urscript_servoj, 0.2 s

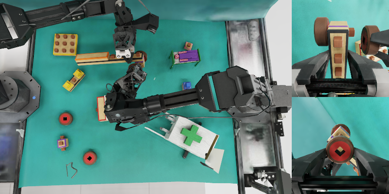R joints 9 42 -26 -47 104 -125, 72 -3 152, 77 -28 -57, -34 57 -75, 51. L joints 29 28 -11 -30 79 38, 135 14 129, -47 -17 -87, -88 8 46, 31. Camera -145 -12 826, 18 -5 -98, 0 -100 5
servoj([0.1575, 0.7256, -0.4564, -0.8289, 1.8136, -2.1813]) # right
rq_move(57) # right
servoj([0.5016, 0.4846, -0.1890, -0.5304, 1.3834, 0.6693]) # left
rq_move(134) # left

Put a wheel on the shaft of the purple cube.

servoj([0.1630, 0.7002, -0.3851, -0.8118, 1.7936, -2.1575]) # right
rq_move(218) # right
rq_move(255) # left
